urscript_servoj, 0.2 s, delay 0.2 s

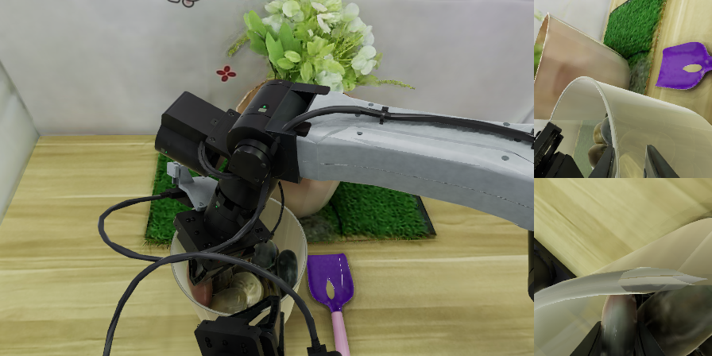R joints 63 126 116 -65 -24 34, 154 156 112, -26 39 -89, 48 -74 -46, 20. L joints -104 60 33 -34 -61 4, 90 70 142, 79 -45 -43, -56 -23 -80, 19. Camera -38 96 557, 61 -5 -79, -5 -100 3
servoj([1.1078, 2.1978, 2.0208, -1.1343, -0.4119, 0.5911]) # right
rq_move(203) # right
servoj([-1.8238, 1.0441, 0.5779, -0.5975, -1.0635, 0.0702]) # left
rq_move(207) # left

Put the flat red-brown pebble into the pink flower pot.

servoj([1.1031, 2.1277, 2.0935, -1.2390, -0.2996, 0.3580]) # right
rq_move(218) # right
servoj([-1.8176, 1.0503, 0.5735, -0.6000, -1.0765, 0.0790]) # left
rq_move(216) # left
